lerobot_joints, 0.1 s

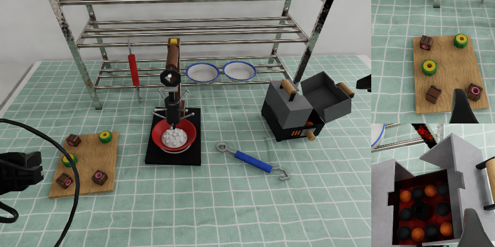R joints -31 104 -80 50 52 -53, 442 -421 181, 67 27 -69, 5 -94 -33, 31. L joints -1 36 -32 -2 35 -1, 228 290 215, 79 -1 -61, -1 -100 0, 34. Camera 0 29 528, 69 -2 -72, -3 -100 -1
{"right_j1.pos": -31.3, "right_j2.pos": 104.5, "right_j3.pos": -79.7, "right_j4.pos": 50.1, "right_j5.pos": 51.5, "right_j6.pos": -52.7, "right_grip.pos": 31, "left_j1.pos": -0.6, "left_j2.pos": 36.5, "left_j3.pos": -32.0, "left_j4.pos": -1.5, "left_j5.pos": 35.2, "left_j6.pos": -1.2, "left_grip.pos": 34}

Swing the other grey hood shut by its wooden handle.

{"right_j1.pos": -33.2, "right_j2.pos": 108.6, "right_j3.pos": -81.6, "right_j4.pos": 53.4, "right_j5.pos": 54.0, "right_j6.pos": -58.2, "right_grip.pos": 32, "left_j1.pos": -0.6, "left_j2.pos": 36.5, "left_j3.pos": -32.0, "left_j4.pos": -1.5, "left_j5.pos": 35.2, "left_j6.pos": -1.2, "left_grip.pos": 35}
